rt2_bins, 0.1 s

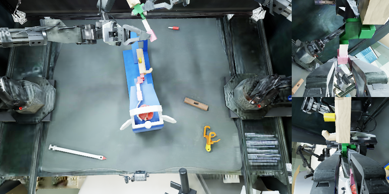R 152 -28 397, -14 94 -31, 58 -17 -80, 8. L 105 -33 335, -11 -98 18, -54 21 82, 17. Camera -198 -18 812, 25 -1 -97, -2 -100 1

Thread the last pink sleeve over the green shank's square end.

0 128 128 128 128 128 128 255 128 128 128 128 128 128 255
